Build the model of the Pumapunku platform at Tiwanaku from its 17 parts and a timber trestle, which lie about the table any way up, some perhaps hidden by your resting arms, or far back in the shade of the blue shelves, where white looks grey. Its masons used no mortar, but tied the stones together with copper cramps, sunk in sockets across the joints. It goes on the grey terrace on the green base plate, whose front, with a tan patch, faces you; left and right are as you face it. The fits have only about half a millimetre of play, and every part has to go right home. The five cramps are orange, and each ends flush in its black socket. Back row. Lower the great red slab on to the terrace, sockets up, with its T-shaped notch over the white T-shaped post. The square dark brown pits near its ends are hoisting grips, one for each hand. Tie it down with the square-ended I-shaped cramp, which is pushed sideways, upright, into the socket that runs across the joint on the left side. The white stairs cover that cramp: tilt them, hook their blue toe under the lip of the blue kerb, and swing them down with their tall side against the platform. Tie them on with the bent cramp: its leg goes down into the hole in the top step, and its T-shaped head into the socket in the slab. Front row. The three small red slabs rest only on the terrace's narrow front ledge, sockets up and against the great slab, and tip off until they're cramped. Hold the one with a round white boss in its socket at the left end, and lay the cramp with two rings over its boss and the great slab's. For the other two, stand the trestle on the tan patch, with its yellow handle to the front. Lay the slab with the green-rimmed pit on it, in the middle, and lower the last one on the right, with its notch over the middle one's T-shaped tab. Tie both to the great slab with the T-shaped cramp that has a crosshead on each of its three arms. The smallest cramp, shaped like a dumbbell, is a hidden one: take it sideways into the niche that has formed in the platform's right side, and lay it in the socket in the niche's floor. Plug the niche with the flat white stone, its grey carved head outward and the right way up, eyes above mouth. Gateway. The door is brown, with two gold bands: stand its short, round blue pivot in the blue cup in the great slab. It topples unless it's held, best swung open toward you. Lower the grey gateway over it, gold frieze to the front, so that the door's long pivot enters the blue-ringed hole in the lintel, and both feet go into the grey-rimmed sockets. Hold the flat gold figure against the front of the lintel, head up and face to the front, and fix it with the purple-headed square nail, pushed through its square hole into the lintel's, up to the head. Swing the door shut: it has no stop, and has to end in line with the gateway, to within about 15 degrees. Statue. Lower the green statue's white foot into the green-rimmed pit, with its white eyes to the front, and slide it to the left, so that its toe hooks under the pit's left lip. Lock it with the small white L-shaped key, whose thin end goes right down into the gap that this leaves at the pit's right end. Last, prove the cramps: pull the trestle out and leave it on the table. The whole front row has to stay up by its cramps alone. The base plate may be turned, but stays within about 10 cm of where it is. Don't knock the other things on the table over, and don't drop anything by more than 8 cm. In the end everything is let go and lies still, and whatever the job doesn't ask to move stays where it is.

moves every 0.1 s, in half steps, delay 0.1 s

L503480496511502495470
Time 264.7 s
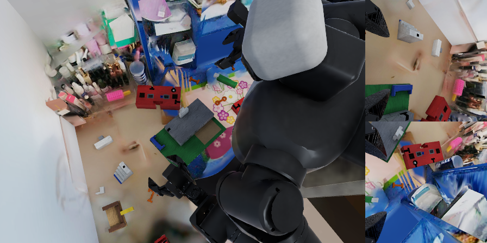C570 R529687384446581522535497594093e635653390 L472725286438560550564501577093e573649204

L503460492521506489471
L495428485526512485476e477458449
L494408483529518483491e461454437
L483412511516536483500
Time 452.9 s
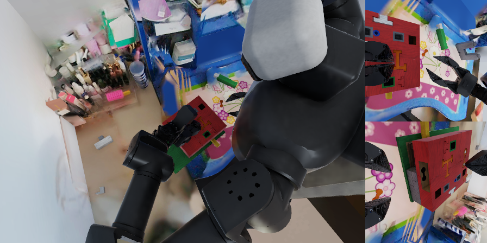C570 R547737353415552500483472595046e603644414 L515717325556570545563500423000e470637217

R554520545462528504500
R542526535463522503500
R505528515480512501500
R479528504
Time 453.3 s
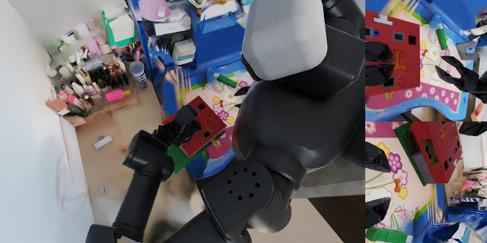C570 R555740362413550503503499600046e608648410 L515717325556570545563500423000e470637217

R477512498e498506496
R492502502e506498499
R504502504
R503502501
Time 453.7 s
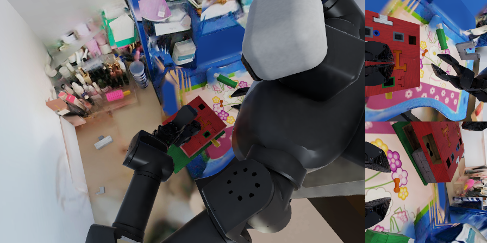C570 R552742362413549503504500600046e607650409 L515717325556570545563500423000e470637217

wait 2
R485510501
R465520502
R453522501
R454520503
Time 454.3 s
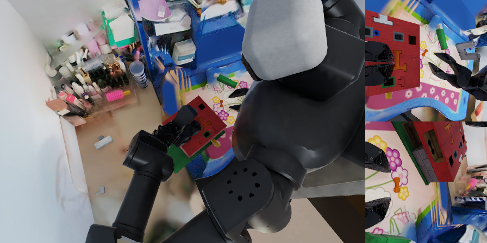C570 R549745362414550504504500600046e606652409 L515717325556570545563500423000e470637217

R467516501
R473510500
R485506501500498500460
R492500502500500500460
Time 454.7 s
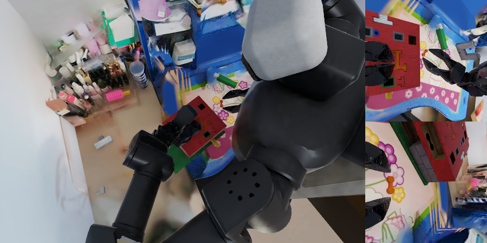C570 R543749362414550503504500600041e602654408 L515717325556570545563500423000e470637217

R496500502501500502463
R498500501500500500465
R499500498500500500465
R499500498500500500465
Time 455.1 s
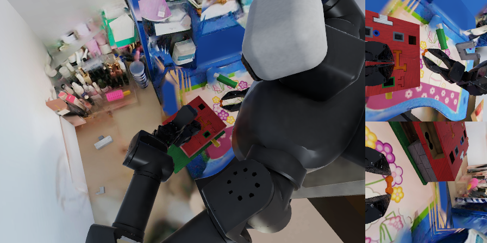C570 R542749362413550503504500600035e602653408 L515717325556570545563500423000e470637217

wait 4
R500478500
R500456500
R512434501503498505490
R522420500505496511490
R536414500508486507490
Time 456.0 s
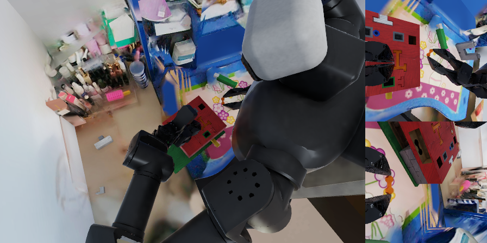C570 R544738361412547502502498600035e606646412 L515717325556570545563500423000e470637217

R536410500513474504490
R517426498510466497490e587378517
R496440493504462491490e597378496
R472460494501464493490
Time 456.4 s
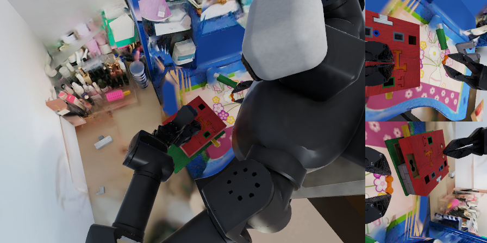C570 R551724358414549484478493597035e619628416 L515717325556570545563500423000e470637217

R457478486499462494490
R442502469496458497490
R433518460493456499490
R438536457494464501490
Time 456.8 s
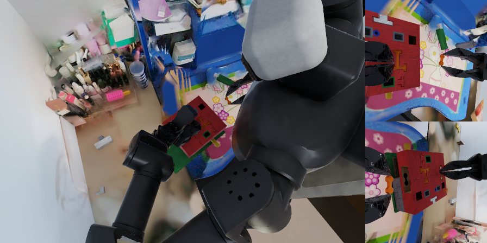C570 R544722352426552458449498586035e623620415 L515717325556570545563500423000e470637217

R443542466495476503490
R466540472496486502490
R478534484
R496522491
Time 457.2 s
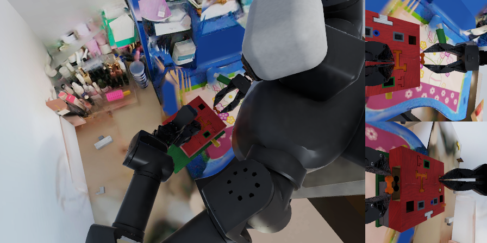C570 R534730345433550445436499577035e609629419 L515717325556570545563500423000e470637217

R498506496
Re510502497
Re510502497
hold
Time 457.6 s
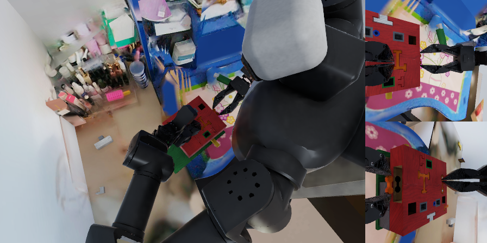C570 R533732345433550445436499577035e607631419 L515717325556570545563500423000e470637217

hold
hold
hold
R496498496
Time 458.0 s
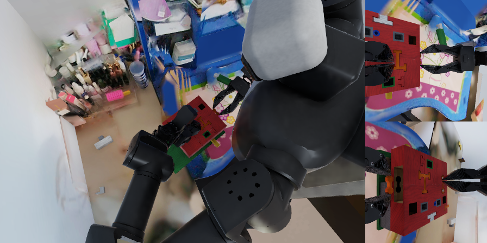C570 R533732345433550445436500577035e608632419 L515717325556570545563500423000e470637217

R492500488
R487500487
R484500486
R485500488
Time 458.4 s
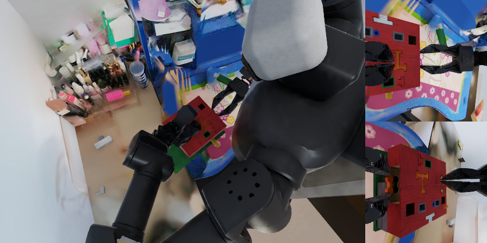C570 R532732343433550445436500577035e607632419 L515717325556570545563500423000e470637217

R487498487500502500490
R487500488
R487500488
R492502493
